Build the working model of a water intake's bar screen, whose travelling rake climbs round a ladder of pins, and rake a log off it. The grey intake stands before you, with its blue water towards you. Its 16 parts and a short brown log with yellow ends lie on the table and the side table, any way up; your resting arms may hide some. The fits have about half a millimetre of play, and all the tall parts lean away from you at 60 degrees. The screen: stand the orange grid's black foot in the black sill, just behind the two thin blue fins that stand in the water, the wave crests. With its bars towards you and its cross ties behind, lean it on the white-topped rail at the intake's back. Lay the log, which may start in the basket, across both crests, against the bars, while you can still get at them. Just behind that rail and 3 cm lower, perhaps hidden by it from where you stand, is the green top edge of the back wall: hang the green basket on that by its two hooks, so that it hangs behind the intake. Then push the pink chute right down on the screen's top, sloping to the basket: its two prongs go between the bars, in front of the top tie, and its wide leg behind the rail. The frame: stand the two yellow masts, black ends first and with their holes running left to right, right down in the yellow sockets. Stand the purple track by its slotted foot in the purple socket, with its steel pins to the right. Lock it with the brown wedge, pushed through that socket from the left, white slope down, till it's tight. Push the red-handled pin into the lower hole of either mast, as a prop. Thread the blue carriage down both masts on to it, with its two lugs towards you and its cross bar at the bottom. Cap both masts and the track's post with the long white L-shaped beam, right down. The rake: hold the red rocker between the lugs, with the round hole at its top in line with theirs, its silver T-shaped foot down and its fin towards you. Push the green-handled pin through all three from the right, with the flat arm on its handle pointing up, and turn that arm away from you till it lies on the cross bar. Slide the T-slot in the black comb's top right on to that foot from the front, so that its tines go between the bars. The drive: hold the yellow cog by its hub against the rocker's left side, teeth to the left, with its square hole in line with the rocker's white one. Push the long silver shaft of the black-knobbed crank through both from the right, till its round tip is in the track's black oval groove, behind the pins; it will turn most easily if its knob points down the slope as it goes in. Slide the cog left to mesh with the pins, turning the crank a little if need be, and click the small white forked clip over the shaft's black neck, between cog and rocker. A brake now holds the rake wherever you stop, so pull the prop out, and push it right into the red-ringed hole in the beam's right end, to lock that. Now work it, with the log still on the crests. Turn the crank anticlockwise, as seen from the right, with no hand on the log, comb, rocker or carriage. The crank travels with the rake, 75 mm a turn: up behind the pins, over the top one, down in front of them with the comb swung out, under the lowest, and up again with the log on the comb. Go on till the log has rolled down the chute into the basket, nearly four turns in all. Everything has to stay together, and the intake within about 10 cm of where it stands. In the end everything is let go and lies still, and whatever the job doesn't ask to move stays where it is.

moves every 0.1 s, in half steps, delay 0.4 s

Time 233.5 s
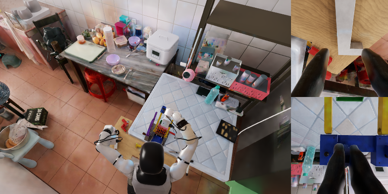C555 R547736383519589541411498545006e563697327 L447788369501597524400501499047e443716325

R500506496
R500508496
R497512494498498500495
R495516492e498492496
R495518490e498492496
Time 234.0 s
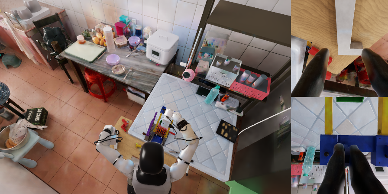C555 R547737382519589542411498545006e563697326 L447788369501597524400501499047e443716325

R495520492
R495522490494500503495
R495524488492500503495
R493526489492498503495
R493528489492498503495
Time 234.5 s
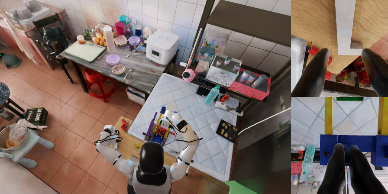C555 R547737382520588544411498545006e563696325 L447788369501597524400501499047e443716325

R493530487490498501495
R499520492
R502514496
R502512496
R502512498
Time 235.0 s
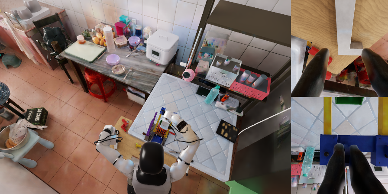C555 R546738381519588543410497544006e564696325 L447788369501597524400501499047e443716325

R502512498
R502512498
R504508498
R504508498
R504508498
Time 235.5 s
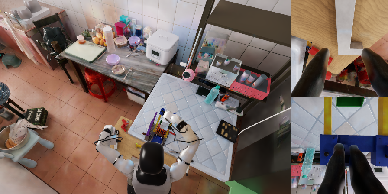C555 R546740381519589542410498544006e564696325 L447788369501597524400501499047e443716325

R504506500
R504506500
R504506500
R504506500
R504506500
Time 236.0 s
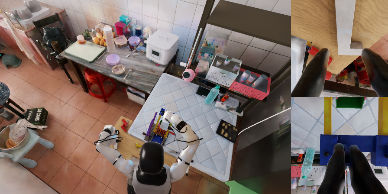C555 R545740380519589541410498544006e564696325 L447788369501597524400501499047e443716325

R504506500
R504506500
R504506500
R504506500
R499514494500500502495 L504502498498500502486
R495522488 L505506493496500502486
R493528485 L504516498496500502492
R493526487 L504526504
R493522489 L501530508
R493520489 L499528510
R495520488 L499524508
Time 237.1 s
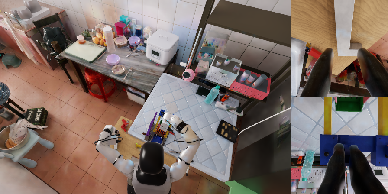C555 R545743379517590541410497544006e565696325 L447789368500597523400500499034e443716325

R495522488 L497520508
R495522488 L497514508
R493522489 L499510506
R493522489 L498506504
R493522489 L498504502
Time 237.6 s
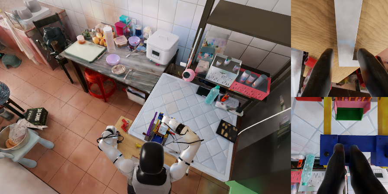C555 R543748376517590540411497545006e566697325 L448795369499598522400499500033e445719328

R495514492 L498502500500498500467
R498506498 L500502500500498500467
L500502500500498500478
L500502500500500500478
L500502500500500500478
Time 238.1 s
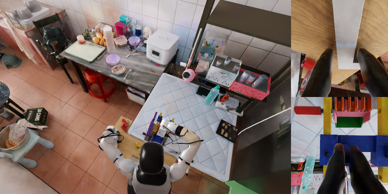C555 R542753373517590540411497545006e566699326 L448796370499598522400499500028e446721329

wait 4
L498492498
L498484498
L500476498
L498476498
L500478498
L500480498
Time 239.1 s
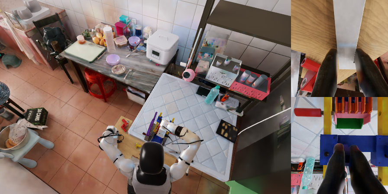C555 R541754373517590541411497545006e566699326 L448796370499597522400500499022e446721329

L500480498
L500480498
L498484498
L498490498
L500494498
